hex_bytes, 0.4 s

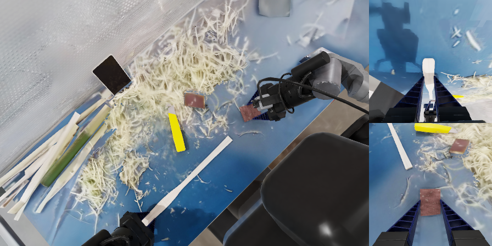R 225 967 212, -58 79 -20, -33 -1 94, 51. L -121 966 -142, 27 93 26, -68 0 73, 26. Camera 979, -1 98 17, 100 1 0

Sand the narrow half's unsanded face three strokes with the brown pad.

8008008008008037F7E808167E97EE8078037FAFFF
